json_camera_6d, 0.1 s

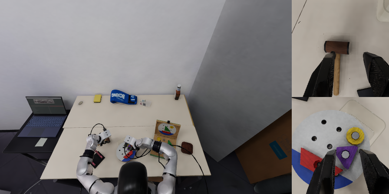R -119 359 909, -60 37 71, 35 -68 65, 30. L -309 332 972, 26 32 91, 53 74 -41, 35. Camera 1023, 0 -69 -73
{"right": {"position": [-0.119, 0.359, 0.909], "rotation": [-0.723, -0.634, -0.275, 0.350, -0.679, 0.645], "gripper": 0.030}, "left": {"position": [-0.309, 0.332, 0.972], "rotation": [0.808, -0.589, -0.021, 0.531, 0.743, -0.407], "gripper": 0.035}}

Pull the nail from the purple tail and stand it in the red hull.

{"right": {"position": [-0.119, 0.359, 0.909], "rotation": [-0.723, -0.633, -0.274, 0.350, -0.679, 0.645], "gripper": 0.029}, "left": {"position": [-0.328, 0.336, 0.981], "rotation": [0.815, -0.578, 0.039, 0.549, 0.750, -0.368], "gripper": 0.036}}
